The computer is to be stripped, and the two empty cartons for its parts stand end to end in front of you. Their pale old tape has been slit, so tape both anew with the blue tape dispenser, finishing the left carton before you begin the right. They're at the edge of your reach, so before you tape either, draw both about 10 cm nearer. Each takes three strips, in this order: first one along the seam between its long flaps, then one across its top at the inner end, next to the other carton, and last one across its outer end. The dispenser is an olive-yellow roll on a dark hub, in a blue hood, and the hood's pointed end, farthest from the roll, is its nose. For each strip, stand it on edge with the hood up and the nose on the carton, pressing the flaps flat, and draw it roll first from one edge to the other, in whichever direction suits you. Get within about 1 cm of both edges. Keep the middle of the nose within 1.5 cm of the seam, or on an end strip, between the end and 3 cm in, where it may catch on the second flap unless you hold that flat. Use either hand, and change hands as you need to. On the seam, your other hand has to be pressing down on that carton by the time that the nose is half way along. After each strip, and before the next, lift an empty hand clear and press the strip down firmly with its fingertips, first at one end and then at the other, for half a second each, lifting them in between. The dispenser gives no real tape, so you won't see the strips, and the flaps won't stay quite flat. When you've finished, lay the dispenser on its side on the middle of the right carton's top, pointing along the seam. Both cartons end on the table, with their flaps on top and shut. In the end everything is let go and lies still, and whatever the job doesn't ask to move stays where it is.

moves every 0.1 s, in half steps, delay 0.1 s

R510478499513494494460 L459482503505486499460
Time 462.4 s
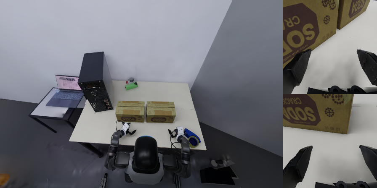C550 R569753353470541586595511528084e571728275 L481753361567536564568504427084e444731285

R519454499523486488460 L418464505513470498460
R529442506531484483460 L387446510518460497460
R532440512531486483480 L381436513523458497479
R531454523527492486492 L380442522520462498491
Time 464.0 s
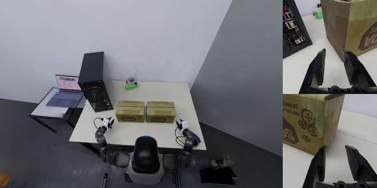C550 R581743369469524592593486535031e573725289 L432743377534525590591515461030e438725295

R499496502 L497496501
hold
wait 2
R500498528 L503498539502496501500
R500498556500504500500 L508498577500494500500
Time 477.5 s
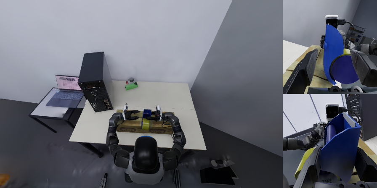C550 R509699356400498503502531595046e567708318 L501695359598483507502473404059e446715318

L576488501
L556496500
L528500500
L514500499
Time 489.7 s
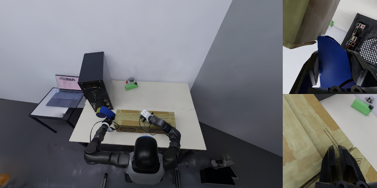C550 R503724372444556561558473577005e558705325 L431721376522530593409541508045e425683290

R513548482484500488500 L497488505
R514548480484500488500 L496492502
R514548480484500488500 L499496502
R513548482484500488500
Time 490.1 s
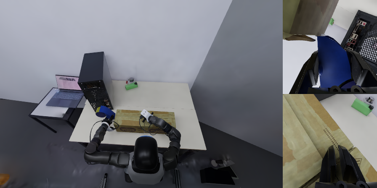C550 R503724372444556561558473577005e558705325 L431720376522529593409541509045e425683290

R512548479484500488500
R514548480484500488500
R514548480484500488500
R514548480484500488500 L500466500
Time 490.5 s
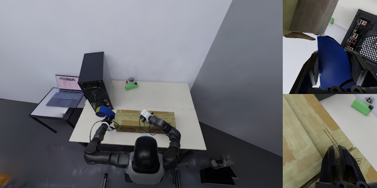C550 R503724372444556561558473577005e558705325 L431720376522529593409541509045e426681290

R514548480483500490500 L500432500
R505522491483500490500 L514426499
R497496501484498488500 L530448497499500495490
R498468499484500491500 L570476495499510495490
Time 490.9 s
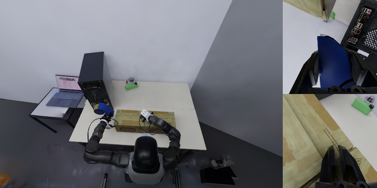C550 R503723373447562558556475579005e556701326 L433707376522528593409540510045e428673290

R499440497491500495500 L599492493500518500490
R503406483505492524540 L623500491503526502490
R508390470514486548540 L631496491507530504490
R507378460523480564540 L632496489506530506490
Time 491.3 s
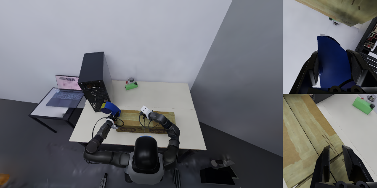C550 R506712372441556558558480579039e558698326 L451706376532526591411540520045e428676291

R496362456527476569538e557518466 L632496489505530508490
R499358455529476568526e544518468 L632494489507532511490
R501358454529476568510 L628500487507532516490e504584556
R497404466519482546500 L623516484503530515490e519562567
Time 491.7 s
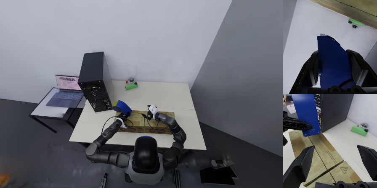C550 R506692366419519555555491583076e566701321 L474702376548520585416538538045e426692297

R498446483512492523500 L624528482498528515490
R496484491503496506500 L626526483498528511490
R497496494 L626520483500528512490
R494500494 L582518488501520510490
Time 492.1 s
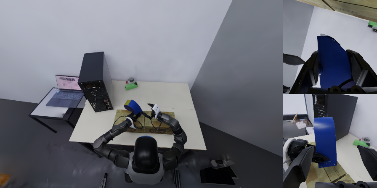C550 R506686365416508554553492584076e567703320 L497702374561521576422534553045e431700308

R496500495 L535518492499508509490
R498502496 L505514496499502506490
R498502496 L509504493
L510504492
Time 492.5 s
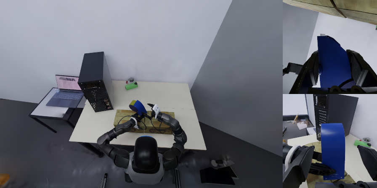C550 R506686364415508553552493585076e567703320 L500704374562524575422532554045e434702313

L509502493
L509500493
L508500495
L505500496
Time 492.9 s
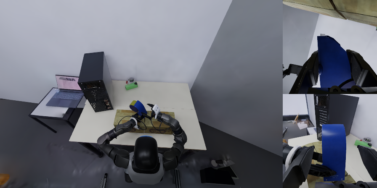C550 R505686364415508553552493585076e567703320 L501705373563524574423531555045e434702313

hold
hold
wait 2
R475500515
R449500528501498498500
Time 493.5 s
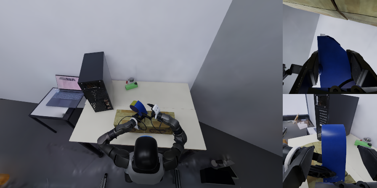C550 R504686364415508551551493586076e566703321 L501705373563524574423531556045e434703313

R437504540
R446508545
R447510543
R447508543
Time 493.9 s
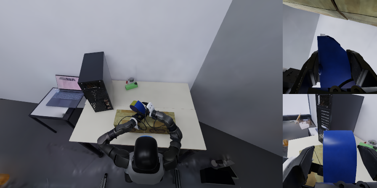C550 R492687371414509550550493586076e557701326 L501705373563524574423531556045e434703313

R453506537
R462504533
R479500520
R489496510
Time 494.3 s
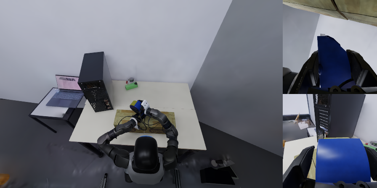C550 R486689375414509551550494586076e552701328 L501705373563524574423531555045e434703313

R496494502503500499460
R496494502503500499460
R497494501503500499468
R496494500503500499473
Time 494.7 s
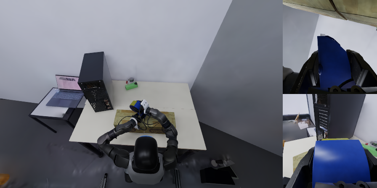C550 R486689375414509551550493586058e552700328 L501705373562524574423531555045e434703313

R496494500502500501473
R496496500502500501473
R498496499
R498496499
R498496499
R498496499
R498496499
R498496499
R498496499
R498496499
R498496499 L503500499500502500518
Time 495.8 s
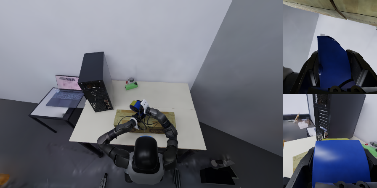C550 R486688375414509551550493586058e551700328 L501705373563524574423531555046e434703313

R498496499 L503500499500502500518
R498496499 L501500498500500500515
L496504502
L496502502
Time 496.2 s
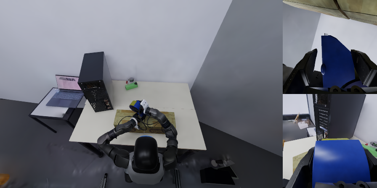C550 R486688375414509551550493586058e551700328 L502704373564523573424531556062e434703313

L496502502
hold
R512496514 L477490475
R524494530 L456478449
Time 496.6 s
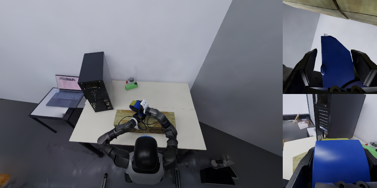C550 R486688376414509550550493586058e552700328 L500704372562524574422530555062e432701310

R551498523498518499490 L440470437473486475500
R571506505497536498490 L441464442449476445500
R580506482497544498490 L456478467431466424460
R577502471497542501490 L470488487428462421460
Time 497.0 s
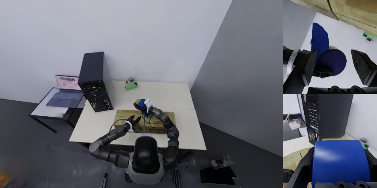C550 R498689378427510567567493574058e556703326 L488702363557530576428564529039e426696300

R579502472497544501490 L489506507425462419460
R582506474498546499490 L491528516420462423478
R582508474497546498490 L497538521417462424490
R581510476497546498490 L493548524415462427500e525562536
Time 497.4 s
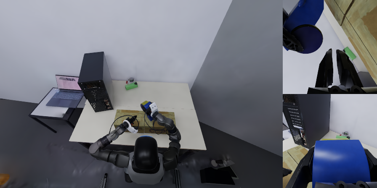C550 R510688374446510584584493555058e559707323 L487704364557535574460591488005e427699301

R581510476497544498490 L498550522415460427500e533558543
R581514476495544497490 L501546522416458430500
R551512484495528497490 L509536519416452437500
R522512490497512498490 L519540516412452441500
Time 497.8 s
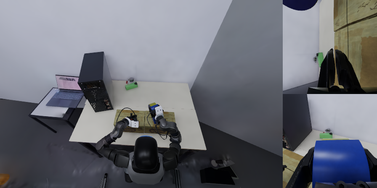C550 R522688370470510595595494531058e561709322 L490711368557545568515576437003e437708312

R504512498 L525542512409450446500
R502512501 L526546511406448447500
R499512502 L526544511405446449500
R499514502 L526540511407446450500
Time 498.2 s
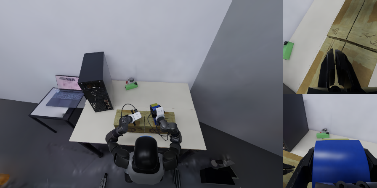C550 R523688370470510595595494531058e561709321 L496715370555556561552534422003e446708322

R497512501 L530548501434468466500
R497510501 L541552494463486480500
R500506500 L531550495484498491500e489504491
L512548500e471500483
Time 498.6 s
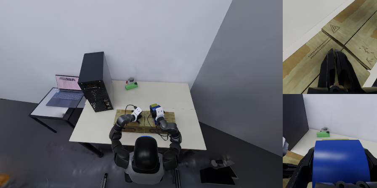C550 R523690370470511595595493531058e561710321 L500724371555565553567505426003e448707324

L500560484
L498570471
L491558472495504504500
L493552473489504510500
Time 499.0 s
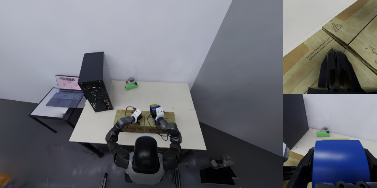C550 R523690370470511595595493531058e562710321 L501725372559556558567506426003e444709321

L493552473483504513500
L493552473483504513500
L492552474481504512500
L492552474481504512500
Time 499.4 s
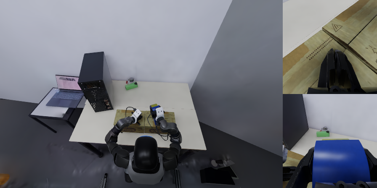C550 R523690370470511595595493531058e562710321 L501725372559556559567506426003e445708321

L492552474481504512500
L492552474481504512500
L493552473481504512500
L493552473481504512500
L502522485481504512500
L510494499481504512500
L509466496482504510500
L506442494491502504500
L459454495496492500500e473452495
